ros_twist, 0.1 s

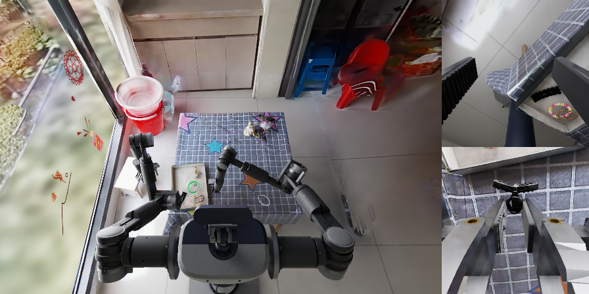R 411 38 85, 6 11 -99, 100 -7 5, 16. L 446 413 159, -9 -1 -100, 66 -75 -5, 74. Camera -157 -2 1401, 55 1 -84, 0 -100 -1

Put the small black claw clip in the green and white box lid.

right_twist: {linear: {x: -0.106, y: 0.226, z: -0.023}, angular: {x: 0.07, y: -0.03, z: 0.28}}
right_gripper: {position: 0.000}
left_twist: {linear: {x: 0.000, y: 0.000, z: 0.000}, angular: {x: 0.00, y: 0.00, z: 0.00}}
left_gripper: {position: 0.073}
